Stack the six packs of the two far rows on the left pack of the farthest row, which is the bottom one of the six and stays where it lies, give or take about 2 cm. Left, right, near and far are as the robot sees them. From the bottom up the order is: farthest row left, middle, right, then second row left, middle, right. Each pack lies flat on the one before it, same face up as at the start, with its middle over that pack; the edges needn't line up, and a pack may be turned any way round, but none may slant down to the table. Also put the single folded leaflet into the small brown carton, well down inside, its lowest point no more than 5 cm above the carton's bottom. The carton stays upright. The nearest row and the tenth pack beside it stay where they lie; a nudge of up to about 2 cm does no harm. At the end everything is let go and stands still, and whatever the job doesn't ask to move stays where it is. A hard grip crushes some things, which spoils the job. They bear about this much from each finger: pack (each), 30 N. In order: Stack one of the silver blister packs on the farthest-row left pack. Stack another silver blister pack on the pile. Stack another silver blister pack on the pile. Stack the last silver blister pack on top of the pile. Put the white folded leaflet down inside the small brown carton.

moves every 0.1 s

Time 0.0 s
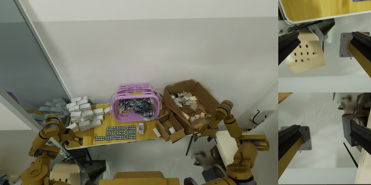C550 R616779360500600498600500500091e659726336 L380778355501600500600499498092e343731330

L506502502e503500502
L523506507498500497500e511501507
L543512515496499494500e521502513
L563517522496498493500e533503519
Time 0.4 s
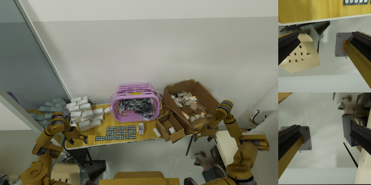C550 R616779360500600498600500500091e659726336 L392781360506600497600494502092e348731333

L577521527496498494500e543501523
L585525532497498495500e551499525
L588528536500498497500e556497524
L587529538503498499500e561494521
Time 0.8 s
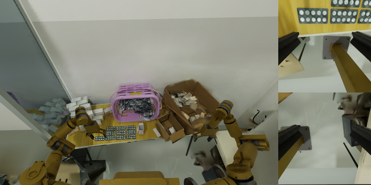C550 R616779360500600498600500500091e659726336 L426792375513599496599487507092e368731342

L583528540506499500500e562491517
L576525542508500502500e562489513
L565521542511500504500e559487509
L556514540512501503500e552487504
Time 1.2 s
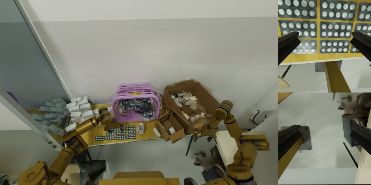C550 R616779360500600498600500500091e659726336 L454803394510599510599489509092e391727348

L544507534512502503500e543488501
L532503527510502503500e533490500
L520501516506502502500e521493499
L509500506e510497499
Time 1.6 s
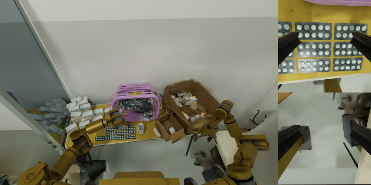C550 R616779360500600498600500500091e659726336 L465804404507598521599491506092e403724348

L503500500
hold
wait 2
L501506503500501500495
L501511505500502500495
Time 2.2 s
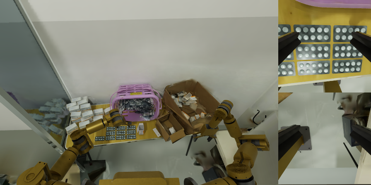C550 R616779360500600498600500500091e659726336 L465805405508597522599491505090e403724348

L501513505500502500495
L501514505500501500495
L500509503499500500495
L498506504499500501495
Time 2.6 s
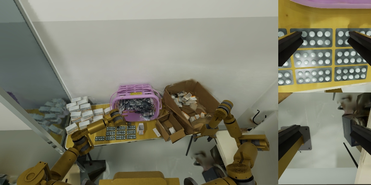C550 R616779360500600498600500500091e659726336 L465809407508598521600491504083e404724347

L497507507
L498505511
L500500500
L500500500
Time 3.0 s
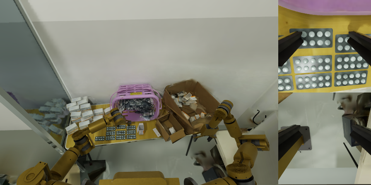C550 R616779360500600498600500500091e659726336 L465810410508597521600491504083e406723347

L500501495
L500500496
L500501498
hold
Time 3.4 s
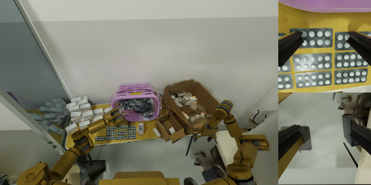C550 R616779360500600498600500500091e659726336 L465810409508597521600491503083e405724347

hold
L500502500
L500503501
L500502504
L499501507
L499501509
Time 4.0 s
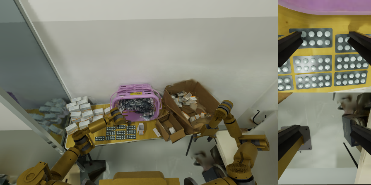C550 R616779360500600498600500500091e659726336 L465810411508597521600491504084e406723347

L500500500500500500500
L500500500
L500503496
L500501497
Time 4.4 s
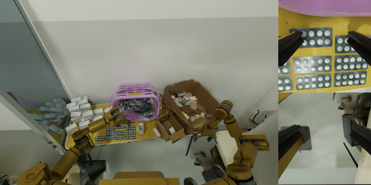C550 R616779360500600498600500500091e659726336 L465810411508597521599491504083e406723347

L499501498
hold
hold
L503495498
L505490497
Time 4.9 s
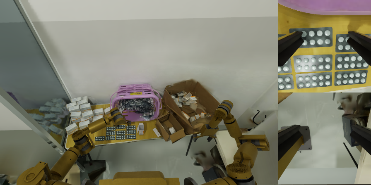C550 R616779360500600498600500500091e659726336 L465809410507598521600491505083e406723347

L506487498
L500492502500501501508
L495499505500501502508
L493502506500500503507
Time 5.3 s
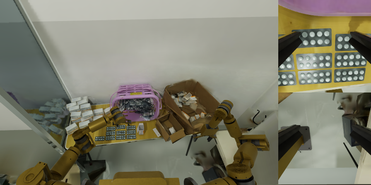C550 R616779360500600498600500500091e659726336 L464807410506598520600493505088e407721348

L493501505
L494500504500500502500
L494501504500499503500
L496501504
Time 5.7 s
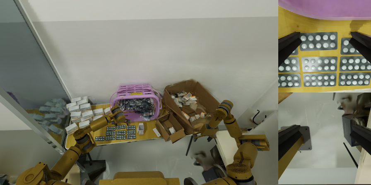C550 R616779360500600498600500500091e659726336 L461808412502598520600497506089e409720348

L497501503500500501500
L496501503499500501500
L497501503500500502500
L498500503
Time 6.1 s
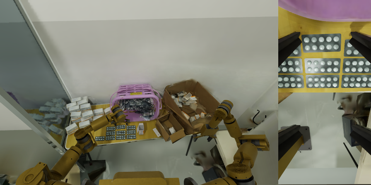C550 R616779360500600498600500500091e659726336 L460809412500598519600499506089e411719348

L498500502
L498500502
L499501501
L499502500
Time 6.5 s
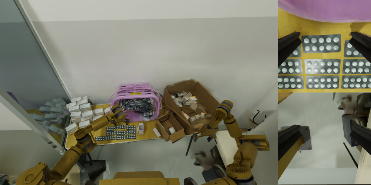C550 R616779360500600498600500500091e659726336 L459809413500598520600499506089e411719348

L499502500
L499502500e502497500
L499503500
L498502501
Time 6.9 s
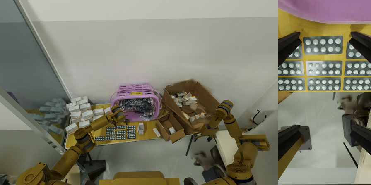C550 R616779360500600498600500500091e659726336 L459809413500598520600499506089e410719348

L499502500
L499502500
L499503500
L499503500
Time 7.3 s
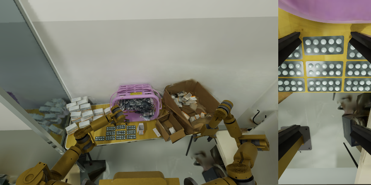C550 R616779360500600498600500500091e659726336 L458810413500598520600499506089e410719348

L499503500
L499502500e503498500
L499501500
hold
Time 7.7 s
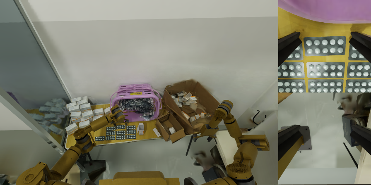C550 R616779360500600498600500500091e659726336 L458811413500598520600499506089e410720348

Le504497500
Le504497500
Le505497500
Le505497500
Le505497500
L500495498501500501500e498499501
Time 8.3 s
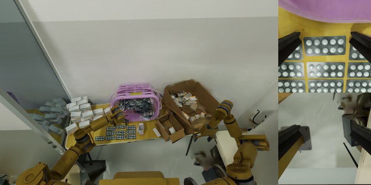C550 R616779360500600498600500500091e659726336 L458811413500598520600499506089e409720348

L499489497503500501500e492501502
L499487496504501501500
L499491494503501501495
L500496491502500500495
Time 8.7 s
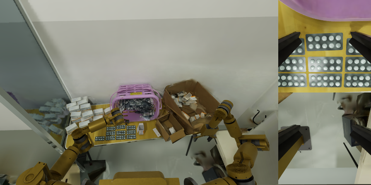C550 R616779360500600498600500500091e659726336 L458806411498597525600500505087e406721348

L500497490502500500495
L499498491501500500495
L500499492501500500495
L500499493502500500495
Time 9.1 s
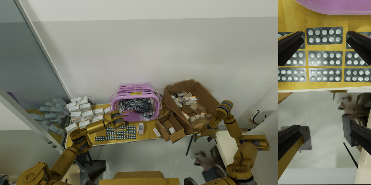C550 R616779360500600498600500500091e659726336 L458805408498596527600500506081e403723348

L500499494501501500495
L500499494501501500495
L500498495501500500495
L500499495501500500495
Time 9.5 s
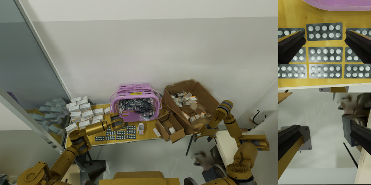C550 R616779360500600498600500500091e659726336 L458804406498596529600500505075e401724348

L500499496501500500495
L500500496501500500495
L500500496501500500495
L500500496500501500495
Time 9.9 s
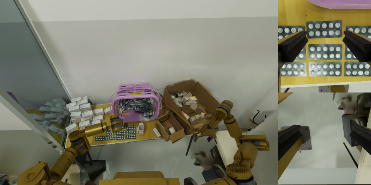C550 R616779360500600498600500500091e659726336 L459804404499595530600500505068e400725347

L500500497500500500495
L500500498500500500495
L500501499500500500495
L500502500500500500495
